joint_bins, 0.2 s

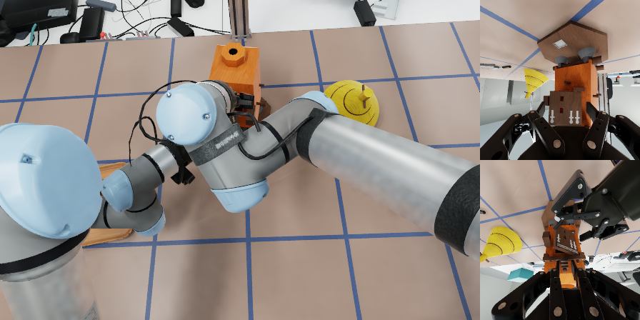R joints 124 -68 99 -155 -118 -144, 588 28 235, 64 -12 -76, 19 98 1, 27. L joints -92 -133 -125 58 49 -167, 580 44 147, 68 -69 -25, 71 70 -1, 88. Camera 166 -19 798, 42 4 -91, -3 -100 -5

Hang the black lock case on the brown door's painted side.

129 125 129 131 127 129 79 132 132 122 128 125 132 255
